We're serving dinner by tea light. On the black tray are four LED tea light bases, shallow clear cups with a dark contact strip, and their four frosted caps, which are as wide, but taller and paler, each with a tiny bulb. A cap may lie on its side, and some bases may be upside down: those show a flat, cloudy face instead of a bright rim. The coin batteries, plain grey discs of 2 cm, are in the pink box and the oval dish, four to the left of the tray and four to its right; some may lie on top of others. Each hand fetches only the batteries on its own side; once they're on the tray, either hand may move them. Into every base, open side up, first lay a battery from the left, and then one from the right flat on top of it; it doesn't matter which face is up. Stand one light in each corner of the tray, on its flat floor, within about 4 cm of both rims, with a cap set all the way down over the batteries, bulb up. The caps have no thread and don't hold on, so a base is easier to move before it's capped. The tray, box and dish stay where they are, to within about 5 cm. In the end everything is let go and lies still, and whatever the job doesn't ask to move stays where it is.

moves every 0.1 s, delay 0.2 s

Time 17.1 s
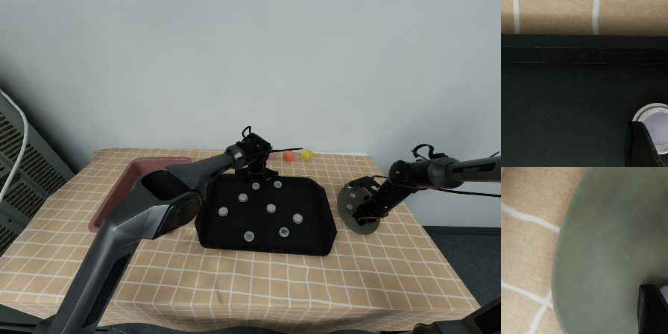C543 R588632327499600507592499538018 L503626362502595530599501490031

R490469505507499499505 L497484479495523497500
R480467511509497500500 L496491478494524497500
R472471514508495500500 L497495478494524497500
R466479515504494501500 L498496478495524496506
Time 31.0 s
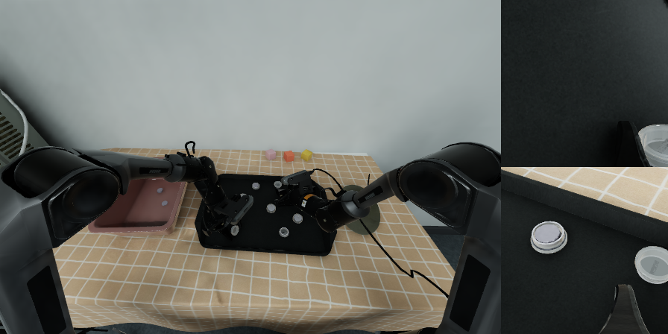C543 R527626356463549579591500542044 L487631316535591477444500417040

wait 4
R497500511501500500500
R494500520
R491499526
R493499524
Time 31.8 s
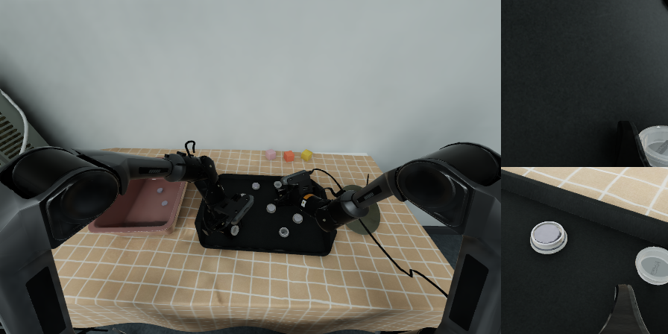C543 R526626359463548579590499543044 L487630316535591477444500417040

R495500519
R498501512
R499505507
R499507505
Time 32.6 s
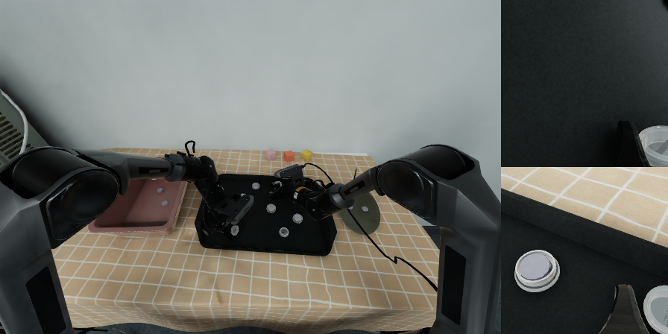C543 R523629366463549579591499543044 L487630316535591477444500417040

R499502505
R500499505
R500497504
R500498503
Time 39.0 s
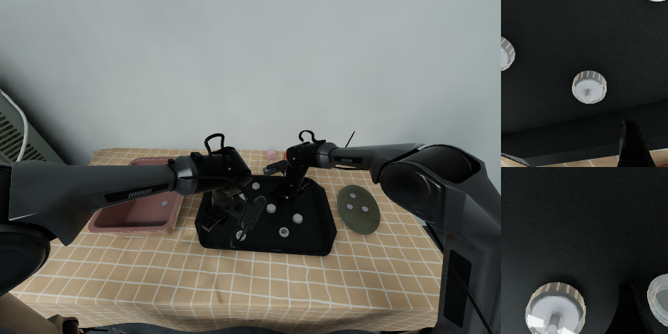C543 R528632346493599514588499547040 L475610321481596522457511411037

R499486512526501513500 L466493516499489492495
R499487512526501513500 L466496516499488492500
R498487511526501514500 L465497516500488493500
R499487512526501513500 L465497518500488493500
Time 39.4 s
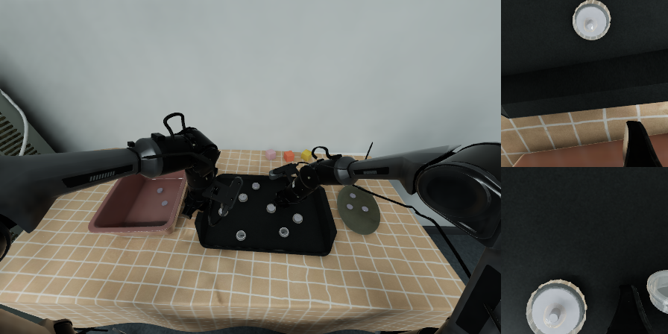C543 R528632346481591537589499546040 L462607326485597517472513405032

R500487511526501512500 L465497519501488493500
R501489510525501512500 L465497520501488492500
R501490509525500512500 L466497521502488492500
R500490510518500509500 L466498522503488493500
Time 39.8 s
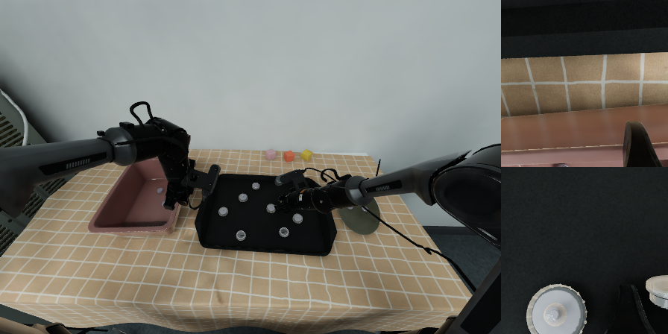C543 R528631346471576558589499545040 L449606331490599513487512402032

R499490509511500505500 L465499523503488493500
R500490508506500502500 L466503523502488494500
R501490508504500501500 L466507523501489494500
R501490508504501501500 L466513522500489494500
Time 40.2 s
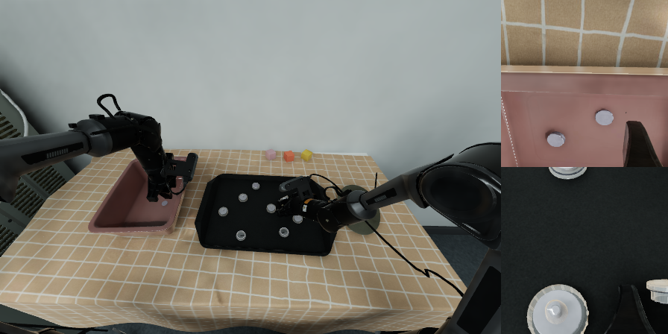C543 R528631347466566567589499546040 L437605336495599513503514401032

R501490508504501502500 L467518521499490495500
R501491507504500501500 L471524519498492495500
R501492506 L476528516497493495500
R501494504 L486522513498496496500
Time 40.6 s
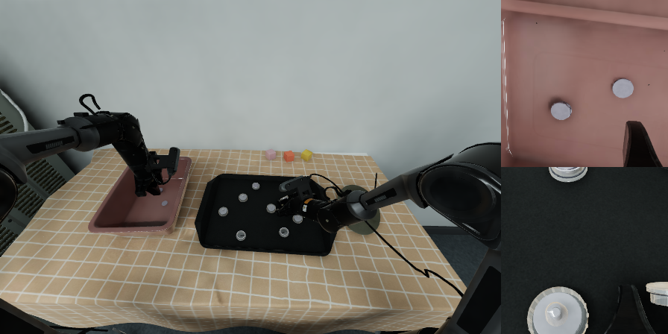C543 R528630347466565568589499545040 L425610341499599510516510402032

R500495503 L492521510498497497500
R499496503 L495520509498499498500
R499497502 L496519508498499498500
R499497502 L497518507498499498500
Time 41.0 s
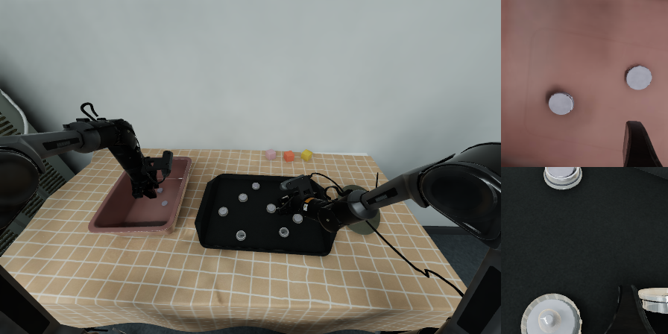C543 R528630348466564569589499545040 L421617342502600505520505402032

R499498501 L498516507499499498500
L499514507499499498500
L500511507
L502509506
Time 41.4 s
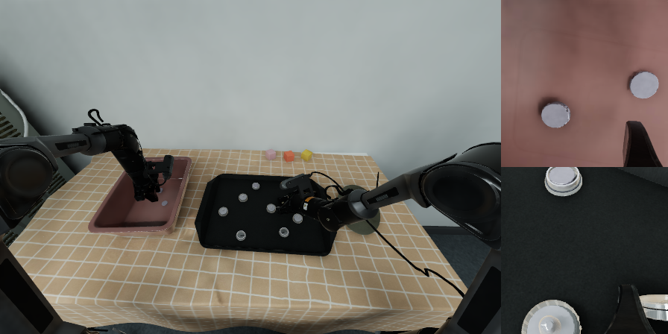C543 R528629348466564569589499545040 L421621343504600501521501402032

L505509505
L506509504501500500500
L507510503
L507510501
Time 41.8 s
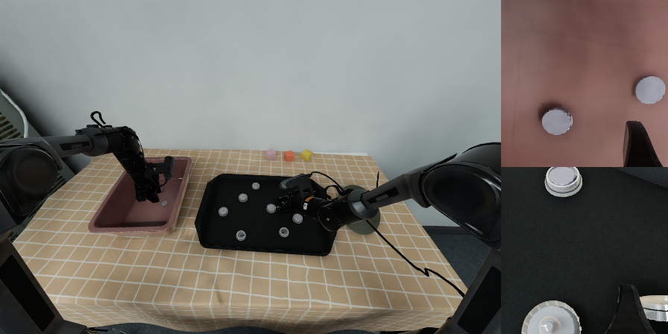C543 R528629349466564569589499545040 L421622343505600502521501402032

L505509501
L503508501
L503507501
L503507501
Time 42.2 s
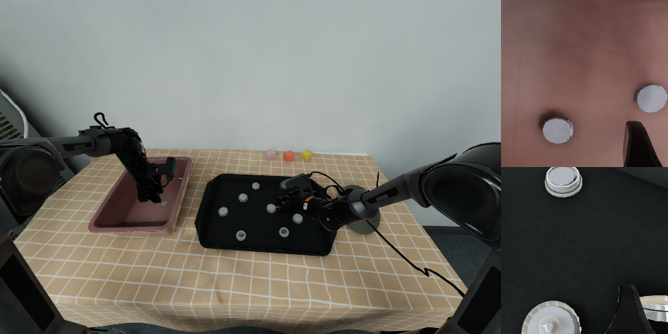C543 R528629349466564569589499545040 L422623343505600502520501402032

L502505501
L501503501
hold
hold
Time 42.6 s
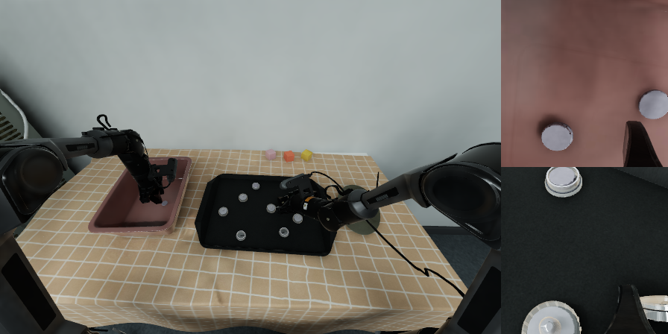C543 R528629349466564569589499545040 L422625344505600502521501402032

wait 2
L502507500
L503512499
L504515499
L503511500
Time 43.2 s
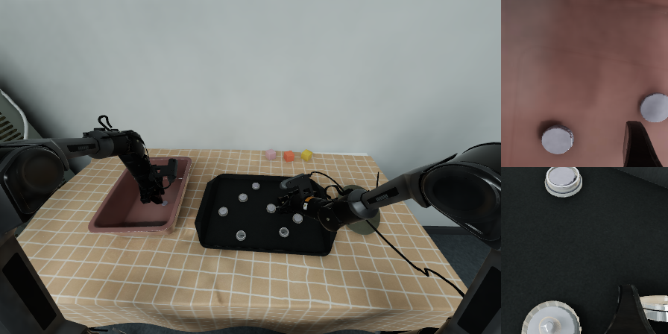C543 R528629349466564569589499545040 L423626344505600502521501402032

L501508501
L500507501
L500508500
L500509500
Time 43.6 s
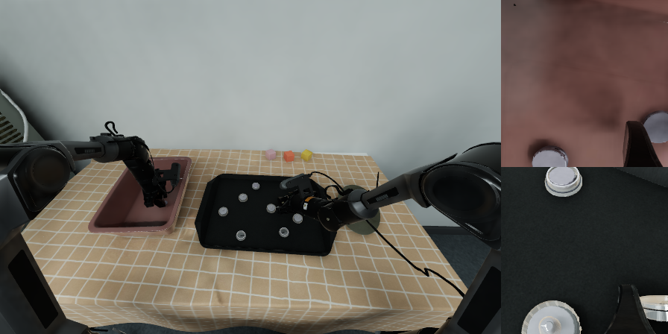C543 R528629349466564569589499545040 L423630344505600502521501402032

L500509500
L500508500
L500505500
L500503500
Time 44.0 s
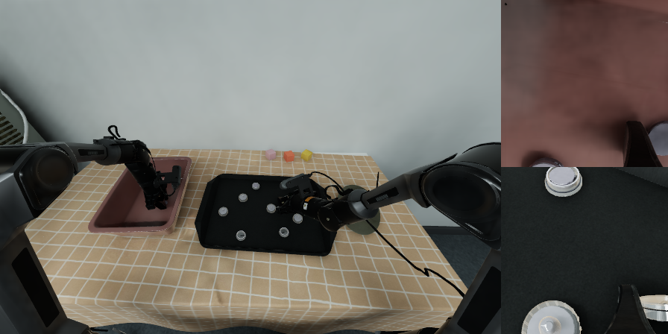C543 R528629349466564569589499545040 L423633343505600502521501402032

L500503500
L500503500
L500503500
L500503500
L500503500
L500503500
R497500502499500501484 L500503500499500500489
R493499504499499501484 L500503499499500500489
R494500503499499501491 L500503499499501500486
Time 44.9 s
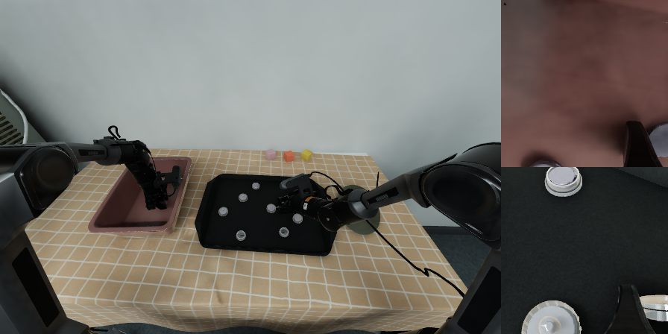C543 R528629349466564569589499545034 L423633343505600502521501402027

R497502501 L500503499499500500491
R499500500493500497500 L500495501500500500494
R499496501487500494500 L499487503501500500495
R498497500482500491506 L500480503503500500495
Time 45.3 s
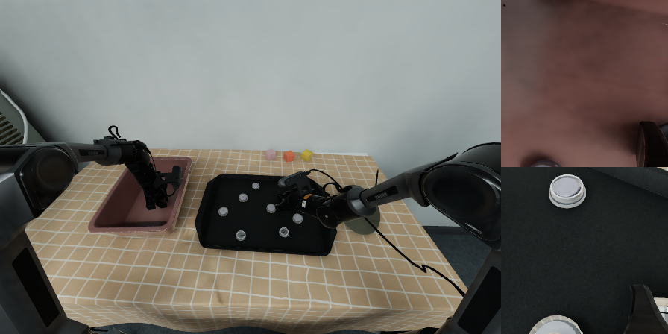C543 R527628350465565568589499546028 L423633343505600502521500402019

R498498498479500490500 L500472503505500501505
R500504496478500489500 L501462502508500501500
R502506495477501489500 L502458500509499501500
R502507494477501490500 L505455496510499500500
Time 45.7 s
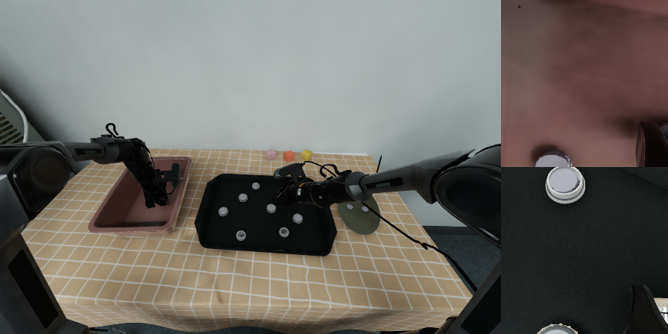C543 R526627351473580553588498547028 L424628345505600506522505403019

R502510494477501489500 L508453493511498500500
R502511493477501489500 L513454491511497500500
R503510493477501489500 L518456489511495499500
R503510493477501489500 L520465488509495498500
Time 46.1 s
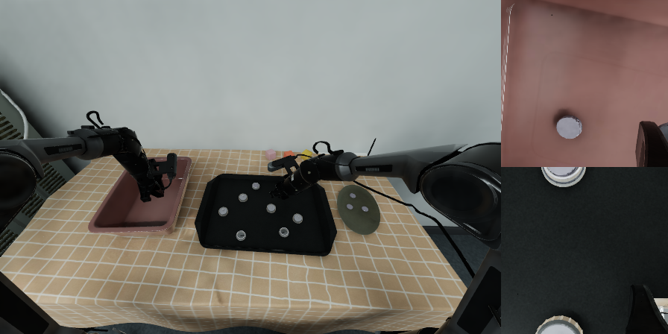C543 R526627351483593534588499547028 L426615343504598517523516404015

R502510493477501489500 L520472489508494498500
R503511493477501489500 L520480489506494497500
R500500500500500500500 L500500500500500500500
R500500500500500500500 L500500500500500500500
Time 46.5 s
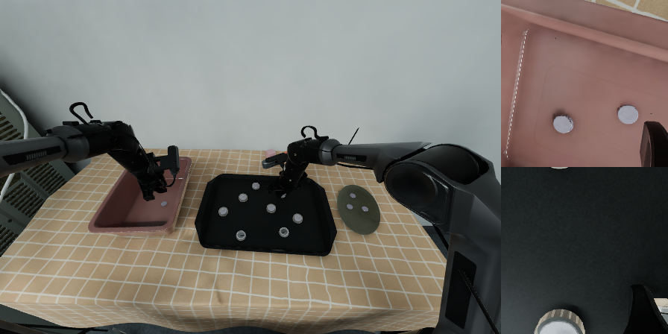C543 R526629351494599512588499547028 L434607339506597525529522407014

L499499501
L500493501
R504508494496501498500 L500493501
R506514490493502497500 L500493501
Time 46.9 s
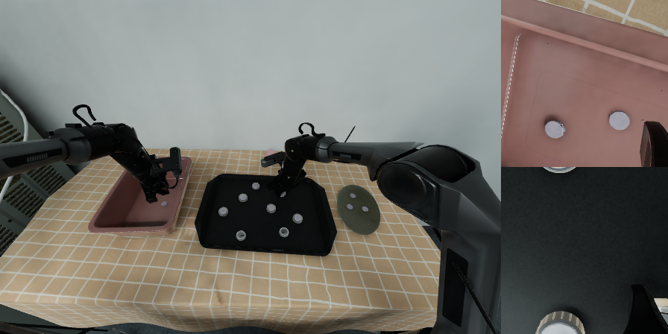C543 R525627352493599514588499547028 L434609339506597523529521407014

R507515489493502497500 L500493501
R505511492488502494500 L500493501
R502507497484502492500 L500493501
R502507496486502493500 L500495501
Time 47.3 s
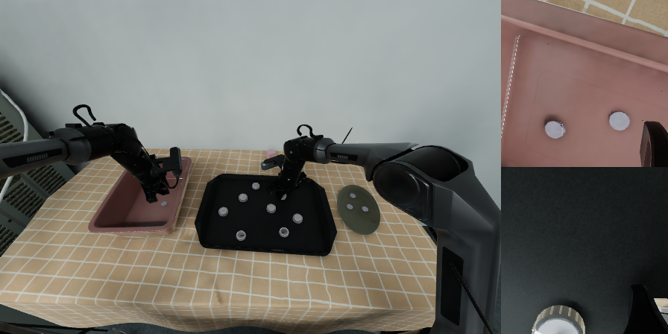C543 R526630350496600508588500547028 L434608339506597524529521407014

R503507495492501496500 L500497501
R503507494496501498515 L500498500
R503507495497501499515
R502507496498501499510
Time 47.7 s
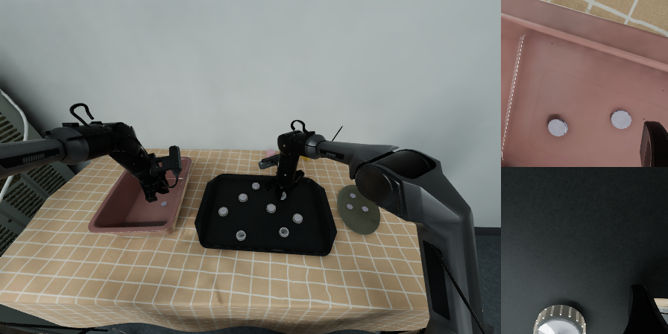C543 R526630350501600498588500547033 L434607339506597525529522407014

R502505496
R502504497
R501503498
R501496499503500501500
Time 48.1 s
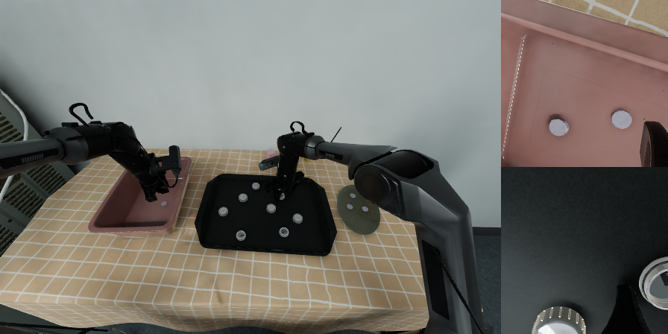C543 R527631350502600497589500546043 L434607339506597525529522407014

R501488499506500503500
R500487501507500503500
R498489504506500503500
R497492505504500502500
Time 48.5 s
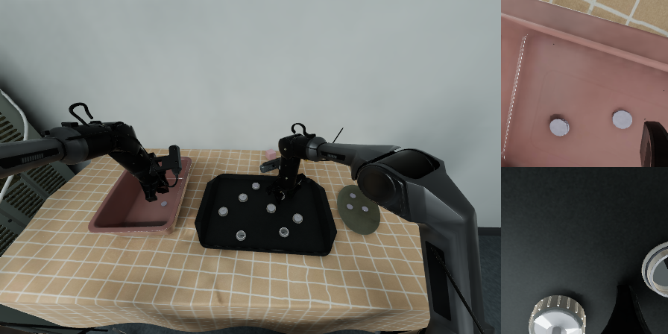C543 R528631348501600498589500546043 L434607339506597525529522407014

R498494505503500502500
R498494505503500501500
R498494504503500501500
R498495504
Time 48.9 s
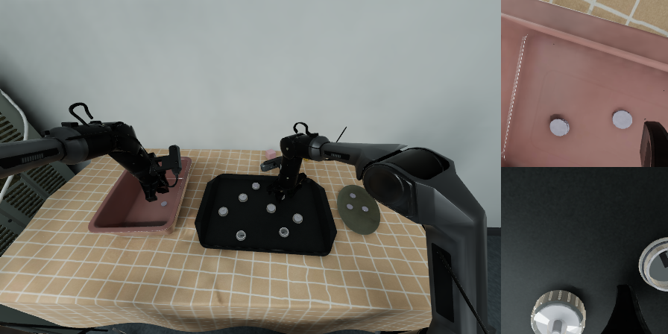C543 R527630348501600500589500546043 L434607339506597525529522407014

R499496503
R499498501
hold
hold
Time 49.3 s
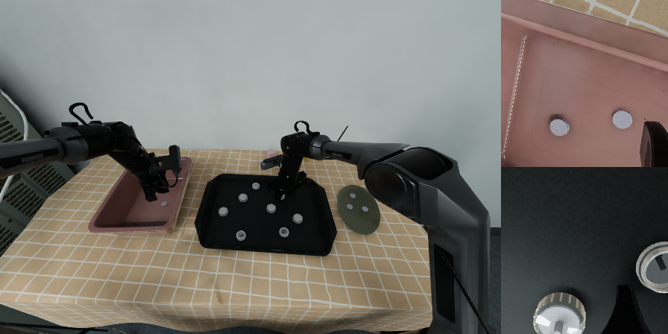C543 R527629349500600501589500546043 L434607339506597525529522407014

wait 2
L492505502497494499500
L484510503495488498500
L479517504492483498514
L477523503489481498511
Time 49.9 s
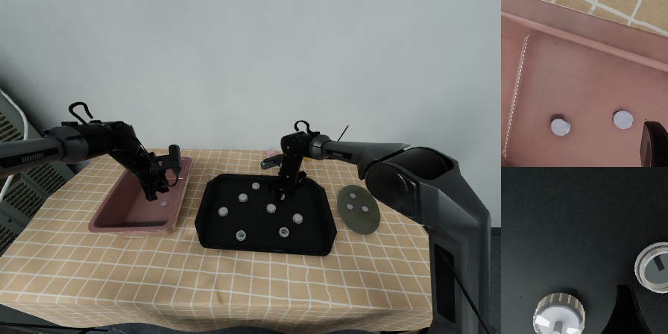C543 R527629349500600502589499546043 L433607340506597525533521408014

L478526503489480497514
L478526502489480498508
L485519501492487499505
L486517501493488499500
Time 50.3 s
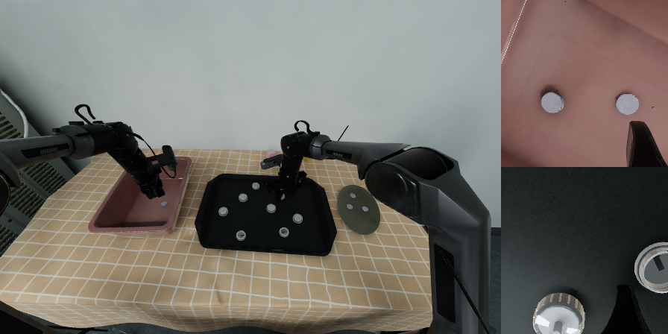C543 R527629349500600502589499546043 L426614341504599515553511416033

L486516501494489499500
L488515501494491500500
L489515500495492500500
L490514500495494500500
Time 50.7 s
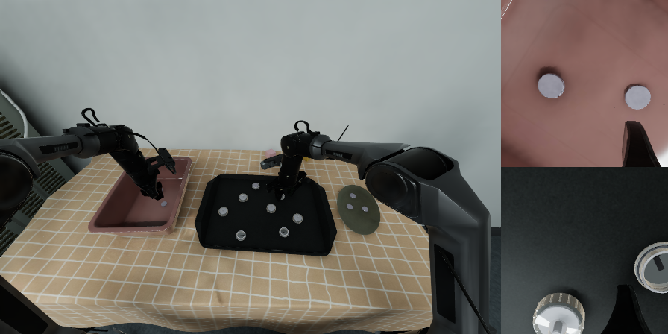C543 R527629349500600502589499546043 L423618342504599510563505423033

L490513500495495500500
L492510499496496500500
L497509499498498500500
L500509499
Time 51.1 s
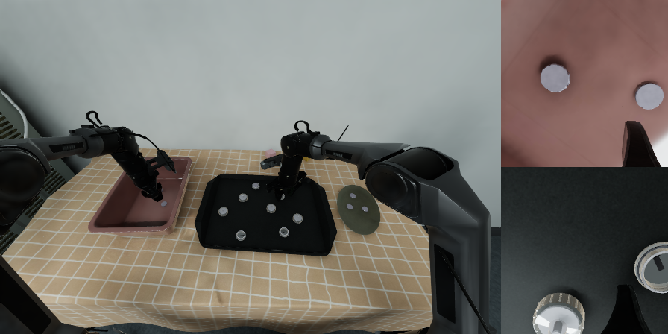C543 R527629349500600502589499546043 L421620343505600507567502426033

L502510500
L503511499
L502510499
L500508498
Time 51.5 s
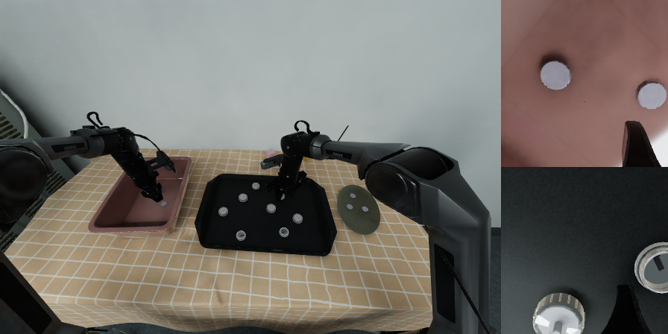C543 R527629349500600502589499546043 L422621343505600506568501427033

L499508498
L499508498
L499507498
L499506498
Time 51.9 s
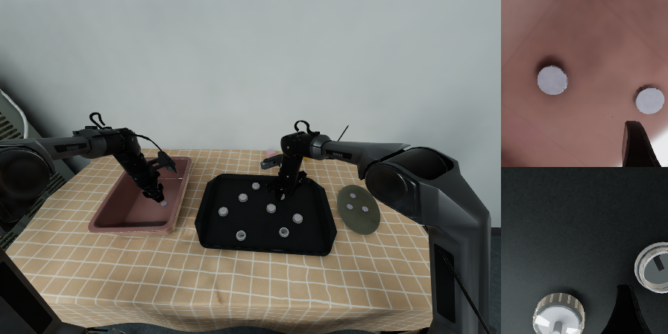C543 R527629349500600502589499546043 L422622343505600506568501427033

L499504499
L499502500
hold
hold
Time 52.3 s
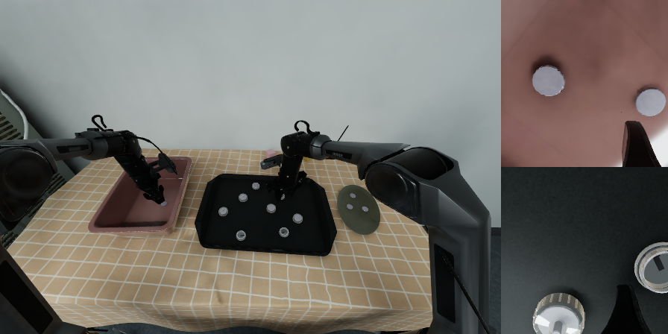C543 R527629349500600502589499546043 L422623342505600505568501427033

hold
L501507502
L503514503
L504517503
L503513502
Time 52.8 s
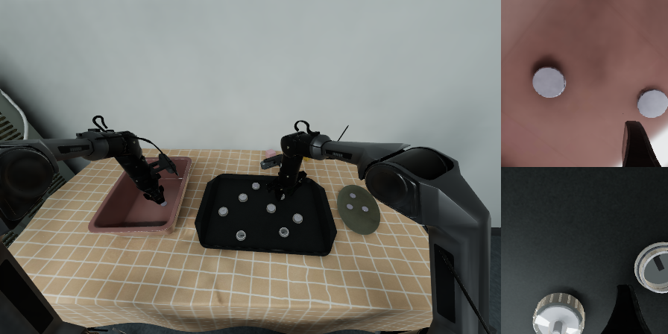C543 R527629349500600502589499546043 L422625343504600505568501427033

L502510501
L501508501
L501509500
L501510499
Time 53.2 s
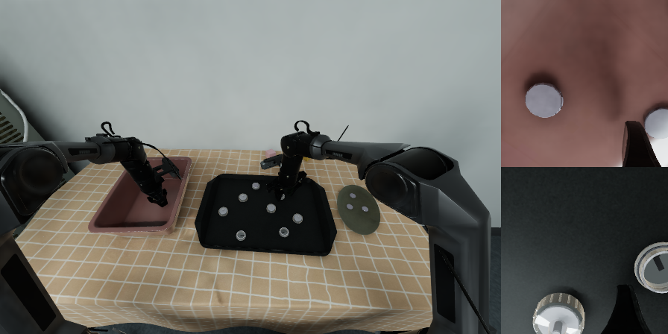C543 R527629349500600502589499546043 L423629343504600505568501427033

L501509499
L501509500
L501506500
L501504500
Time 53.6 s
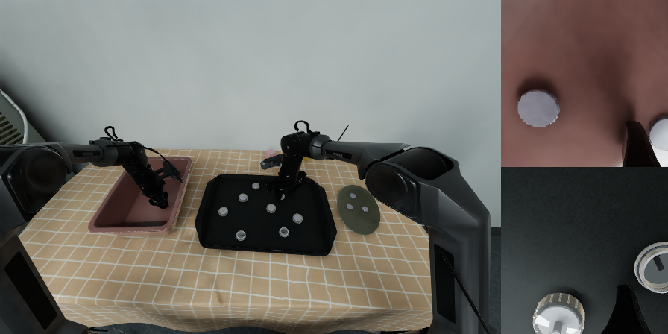C543 R527629349500600502589499546043 L423632343504600505568501427033

L501502500
L501502500
L501502500
L501502500
L501502500
L501502500
L501502500
R510493499501503501495 L501498501500500500488
R520487497501505501495 L501495501500500501488
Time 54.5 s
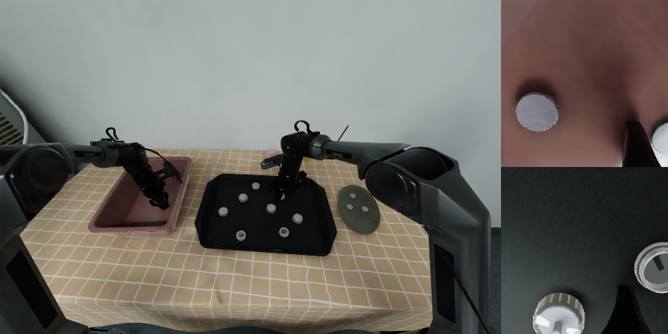C543 R527629349500600502589499546043 L423632343504600505568501427033

R531486495501509501495 L500495501500500500485
R539489494500512500500 L499496501500500500491
R542494493499514500500 L499490501500500500494
R542497492499514500500 L498485502500500500495
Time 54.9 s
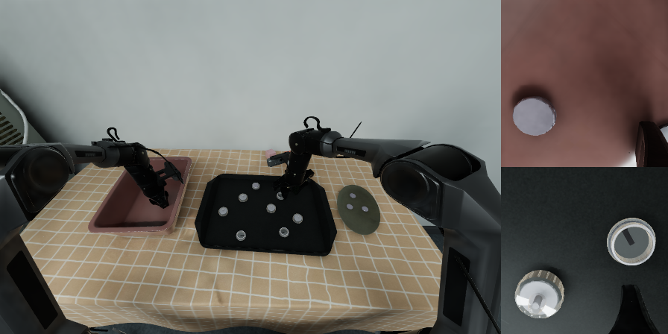C543 R535624348499600503592499539037 L423632343504600505568501427019

R543499492500514500500 L498486502500500500495
R543499493500514500500 L498487503501500500505
R542500493500515500495 L498488502
R542500493500516500495 L498489502
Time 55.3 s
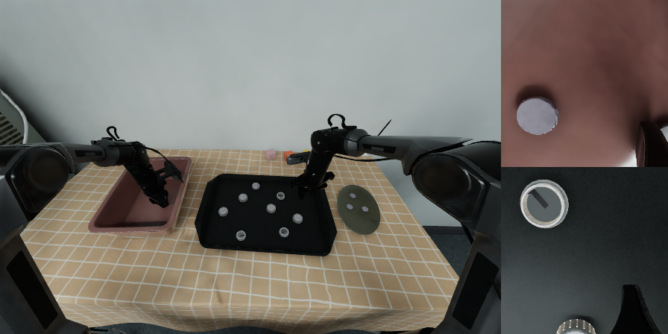C543 R549623345500600502597499524037 L423632343504600505568501427019

R543501492500516500500 L498489502
R543501492500516500500 L498489502
R543502492500517500500 L497486501
R543501492501517500500 L496485500
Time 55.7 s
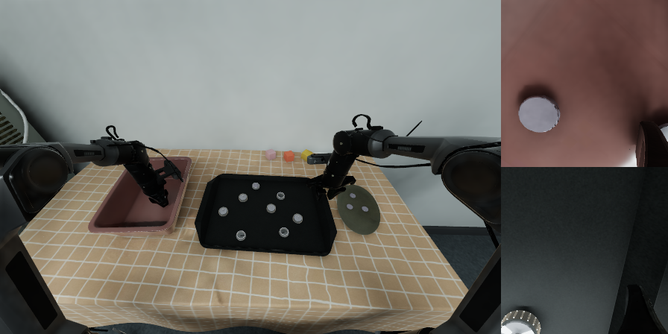C543 R563623343500600502600499507032 L423630344504600506568501427019

R543501492501517500500 L497485499
R543501492501517500500 L498487499
R542502492501517499500 L498488499
R539502493501515499500 L498489499
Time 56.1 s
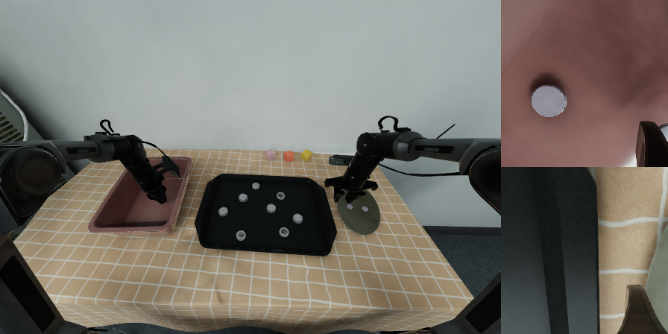C543 R577622340501600503599499487032 L423626344504600506568502427019

R527502495501511500500 L498492499
R523502495501509500500 L498493499
R520502495500508500500 L498494498
R518502496500507500500 L498494498
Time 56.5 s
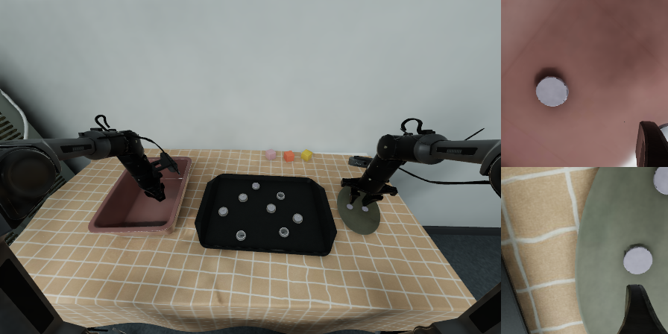C543 R587623339502600504596499474032 L423623344504600506568501427019

R516503496500506500500 L497495498
R514503497500505500500 L497496499
R512503497500505500500 L497497499
R509503497500504500500 L498497499
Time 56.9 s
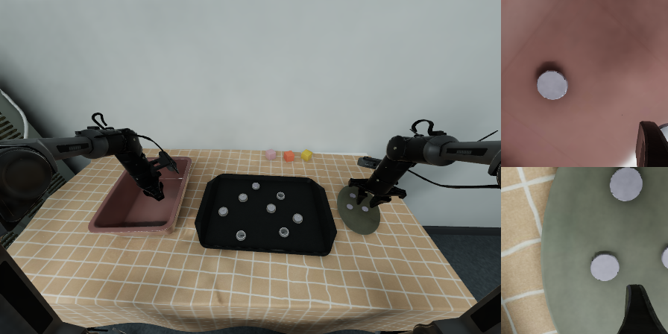C543 R592623338503600505594499467032 L422622343504600506568501427019

R506504498 L498501499
R503506498 L498504499499500501500
R502507498 L498508499
R502507498 L499508498
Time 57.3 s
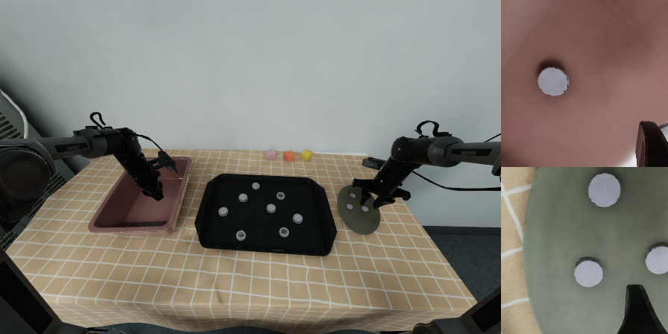C543 R594623337503600505593499464032 L422621343504600506568502427019

R502506498 L499508498
R502505498 L499508498
R502505498 L499507498
R501505498 L499507499
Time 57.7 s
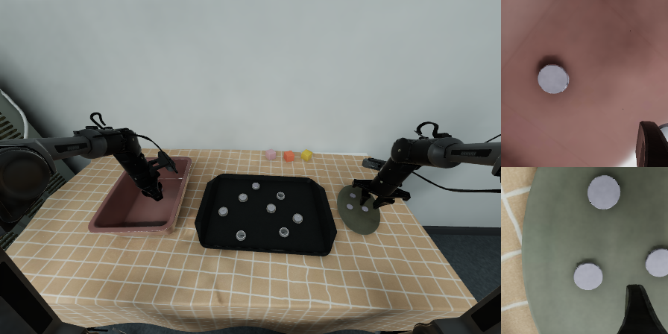C543 R594624338503600506593499464032 L422622343504600506568502427019

R501504498 L499507499
R500503498 L499506499
R500502499 L499504499
hold
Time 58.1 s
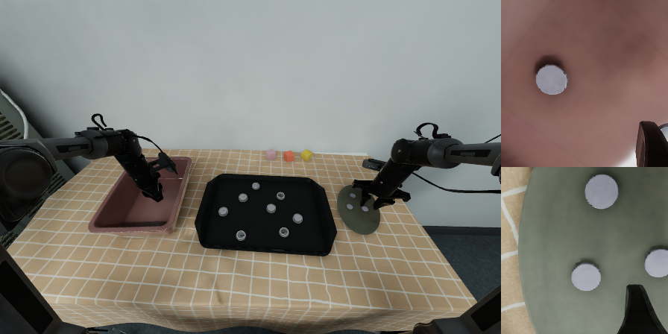C543 R594625337503600505593499464032 L422623342504600505568501427019

hold
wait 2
L502484500505497500500
L504467500510495500500
L512451497515493500500
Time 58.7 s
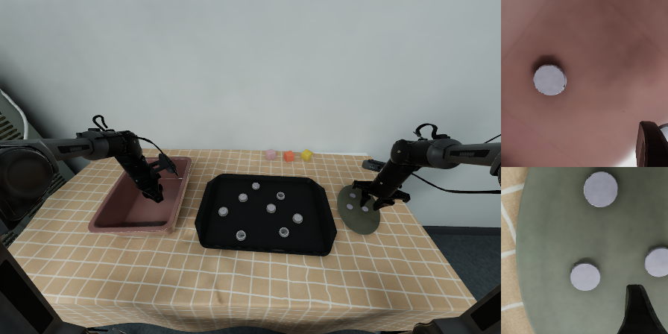C543 R594625337503600505593499464032 L422623342504600505569501427019

L519443495519492499500
L528453490516494498500
L533465487513497497500
L536479485509499497500
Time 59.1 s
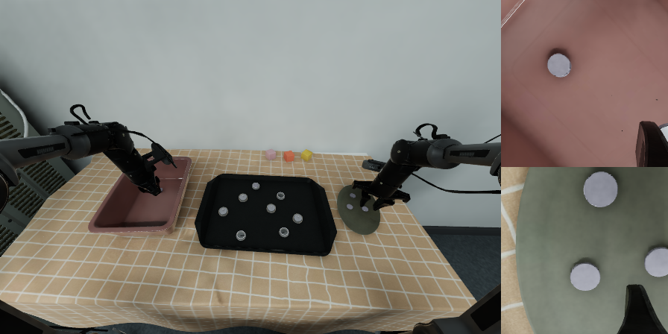C543 R594625337503600505593499464032 L426608340503597522575513435019

L538487484507500496500
L539494483505500496500
L539498483503500496500
L539501483502500495500
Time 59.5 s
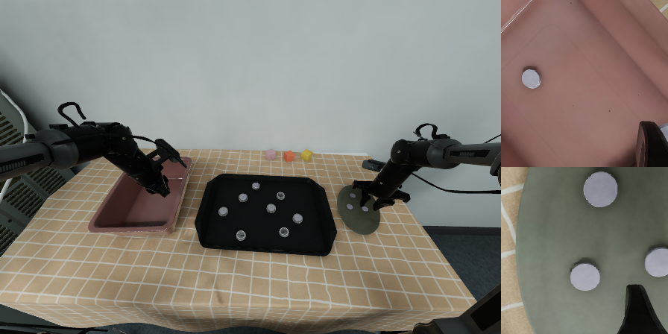C543 R594625337503600505593499464032 L438604334506596529576515436019

L539504483501500495500
L539505483501500495500
L539506484501501495500
L539507484500501496500
